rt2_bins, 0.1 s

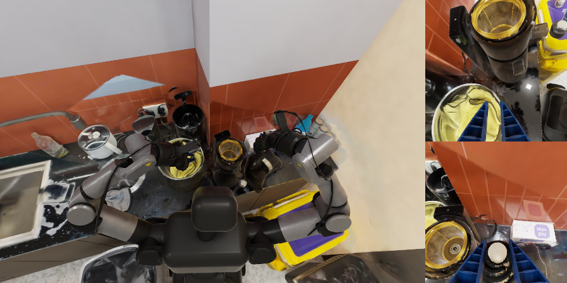R 379 -255 456, 71 27 -65, 35 -94 0, 28. L 312 62 367, 34 -57 -75, -93 -34 -17, 14. Camera -91 -16 1164, 52 -1 -85, -1 -100 1

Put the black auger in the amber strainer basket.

0 128 138 132 129 128 129 255 128 128 128 128 128 128 219
